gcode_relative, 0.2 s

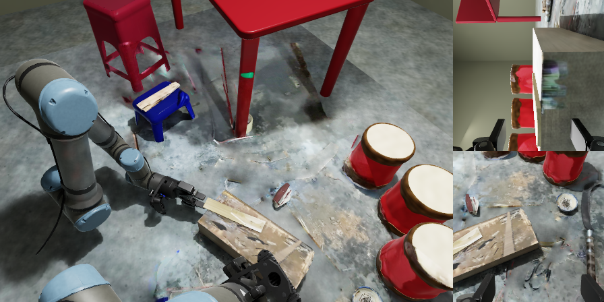R 378 -358 433, 51 2 -86, 2 -100 -1, 88. L 408 34 99, 60 -80 0, 0 0 -100, 68. Camera 260 -400 1034, 29 51 -81, 87 -49 0

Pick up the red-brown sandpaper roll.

T2 G91 G1 X1.5 Y-1.3 Z0.2 A0.0 B0.1 C-0.3 S67.8
